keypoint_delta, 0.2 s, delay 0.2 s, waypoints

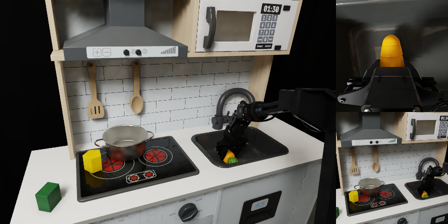R 197 382 576, -8 96 28, 96 -1 29, 35. Camera 419, 2 40 92, 100 -4 0

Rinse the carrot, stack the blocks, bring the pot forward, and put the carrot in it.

R500508500510500501490501495
